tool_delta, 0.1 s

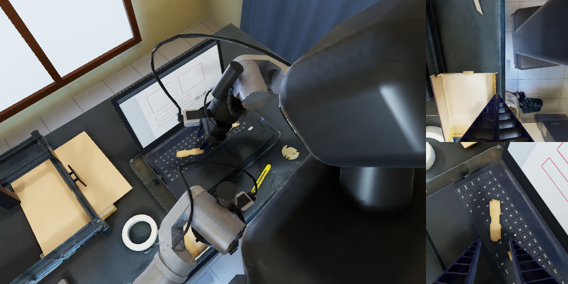R -39 746 431, -49 86 -10, -21 0 98, 45. L 20 777 153, 13 98 11, 66 0 -75, 3. Camera 845, 0 87 50, 100 0 0

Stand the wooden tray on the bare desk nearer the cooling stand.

R500500500500500500501 L514500535501500499497
